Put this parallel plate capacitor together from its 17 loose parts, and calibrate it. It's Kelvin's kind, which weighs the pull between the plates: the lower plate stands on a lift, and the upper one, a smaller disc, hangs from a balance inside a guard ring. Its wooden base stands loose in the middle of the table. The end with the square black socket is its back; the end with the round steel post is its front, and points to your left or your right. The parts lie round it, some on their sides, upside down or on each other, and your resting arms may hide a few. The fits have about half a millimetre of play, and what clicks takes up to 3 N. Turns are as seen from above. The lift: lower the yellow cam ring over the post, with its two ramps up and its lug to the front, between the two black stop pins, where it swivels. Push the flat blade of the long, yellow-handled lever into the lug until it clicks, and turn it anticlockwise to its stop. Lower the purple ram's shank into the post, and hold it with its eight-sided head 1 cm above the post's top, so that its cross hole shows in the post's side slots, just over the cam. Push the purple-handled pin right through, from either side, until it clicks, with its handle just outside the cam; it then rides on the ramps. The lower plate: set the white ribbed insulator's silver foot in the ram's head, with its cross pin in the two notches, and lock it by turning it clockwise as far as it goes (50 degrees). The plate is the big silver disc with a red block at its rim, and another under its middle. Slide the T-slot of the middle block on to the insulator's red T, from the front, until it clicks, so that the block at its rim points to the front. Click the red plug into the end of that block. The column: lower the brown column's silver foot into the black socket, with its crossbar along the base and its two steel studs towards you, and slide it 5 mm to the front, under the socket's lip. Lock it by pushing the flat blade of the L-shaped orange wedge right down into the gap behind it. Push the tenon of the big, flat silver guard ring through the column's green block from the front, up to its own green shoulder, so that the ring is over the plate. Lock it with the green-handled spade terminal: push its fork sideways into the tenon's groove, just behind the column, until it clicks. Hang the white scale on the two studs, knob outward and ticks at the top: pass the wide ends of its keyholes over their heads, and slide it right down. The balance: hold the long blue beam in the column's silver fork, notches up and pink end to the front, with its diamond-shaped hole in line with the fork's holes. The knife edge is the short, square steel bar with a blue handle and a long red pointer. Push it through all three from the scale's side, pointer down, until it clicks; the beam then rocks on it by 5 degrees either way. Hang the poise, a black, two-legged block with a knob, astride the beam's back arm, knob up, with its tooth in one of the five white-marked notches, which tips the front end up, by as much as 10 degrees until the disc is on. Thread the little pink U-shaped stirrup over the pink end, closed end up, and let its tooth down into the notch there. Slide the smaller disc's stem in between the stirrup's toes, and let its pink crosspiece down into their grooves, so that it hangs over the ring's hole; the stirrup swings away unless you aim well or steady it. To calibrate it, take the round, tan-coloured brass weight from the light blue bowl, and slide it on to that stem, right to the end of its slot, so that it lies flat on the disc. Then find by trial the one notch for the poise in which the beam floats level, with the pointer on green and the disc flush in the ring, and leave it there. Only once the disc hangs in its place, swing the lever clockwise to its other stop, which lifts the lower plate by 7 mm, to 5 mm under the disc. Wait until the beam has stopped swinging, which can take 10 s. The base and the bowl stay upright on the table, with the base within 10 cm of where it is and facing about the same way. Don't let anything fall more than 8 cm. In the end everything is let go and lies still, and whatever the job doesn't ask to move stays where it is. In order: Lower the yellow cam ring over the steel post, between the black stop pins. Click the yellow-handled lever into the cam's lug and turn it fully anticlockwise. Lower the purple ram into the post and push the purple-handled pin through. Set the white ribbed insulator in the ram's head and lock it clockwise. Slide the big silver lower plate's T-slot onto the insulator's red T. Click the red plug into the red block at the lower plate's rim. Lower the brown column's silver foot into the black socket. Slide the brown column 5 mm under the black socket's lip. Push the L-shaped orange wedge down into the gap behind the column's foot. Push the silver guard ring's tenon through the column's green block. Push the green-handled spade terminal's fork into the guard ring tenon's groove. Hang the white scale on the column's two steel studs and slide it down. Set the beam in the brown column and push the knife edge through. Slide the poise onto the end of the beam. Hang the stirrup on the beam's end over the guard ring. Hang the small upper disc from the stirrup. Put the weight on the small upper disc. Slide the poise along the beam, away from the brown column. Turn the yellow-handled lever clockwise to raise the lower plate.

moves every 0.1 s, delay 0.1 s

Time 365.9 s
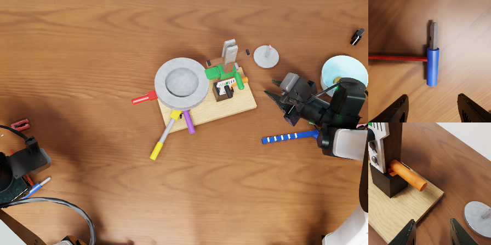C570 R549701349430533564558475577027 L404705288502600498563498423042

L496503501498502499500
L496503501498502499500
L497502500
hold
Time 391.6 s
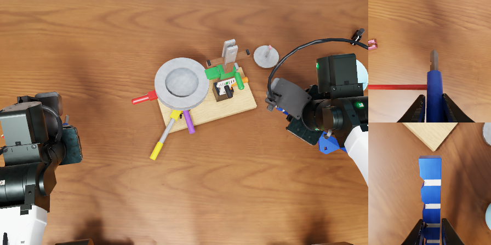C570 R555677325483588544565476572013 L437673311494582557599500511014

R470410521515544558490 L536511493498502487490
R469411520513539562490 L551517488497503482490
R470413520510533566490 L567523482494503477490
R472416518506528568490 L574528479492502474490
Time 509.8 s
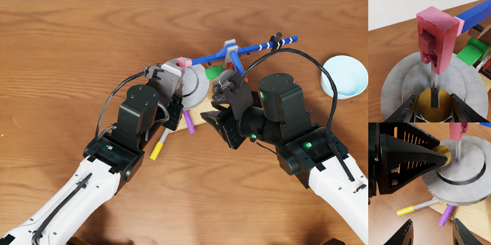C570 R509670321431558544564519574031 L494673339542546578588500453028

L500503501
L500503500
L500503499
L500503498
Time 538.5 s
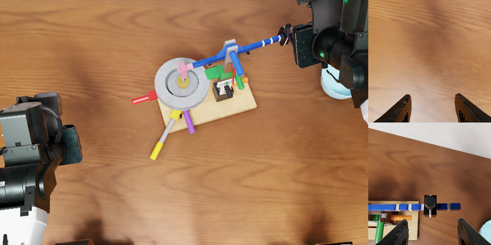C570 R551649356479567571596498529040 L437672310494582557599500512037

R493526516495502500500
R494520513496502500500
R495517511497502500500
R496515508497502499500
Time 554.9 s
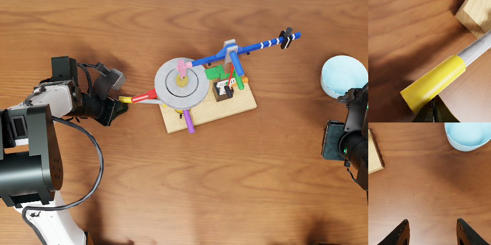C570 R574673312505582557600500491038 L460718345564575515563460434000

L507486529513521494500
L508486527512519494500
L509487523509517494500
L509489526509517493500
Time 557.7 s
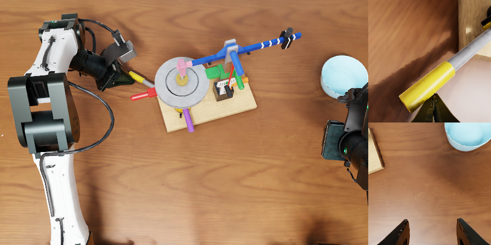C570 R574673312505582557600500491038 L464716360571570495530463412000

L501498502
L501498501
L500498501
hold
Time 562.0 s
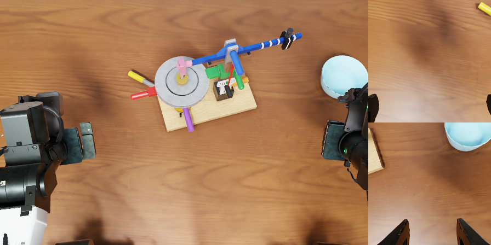C570 R574673312505582557600500491038 L437672311494582557599500510092

hold
hold
hold
hold
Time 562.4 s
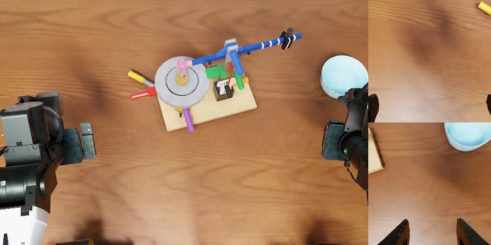C570 R574673312505582557600500491038 L437672311494582557599500510092

hold
hold
hold
hold
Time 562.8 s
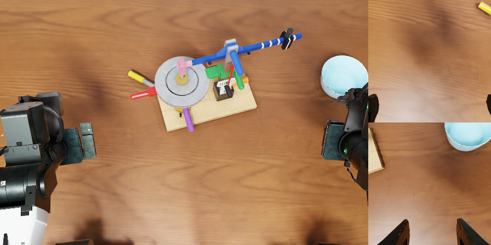C570 R574673312505582557600500491038 L437672311494582557599500510092

hold
hold
hold
hold
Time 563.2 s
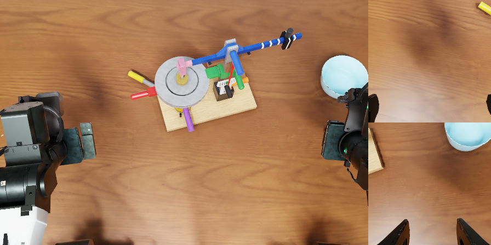C570 R574673312505582557600500491038 L437672311494582557599500510092

done
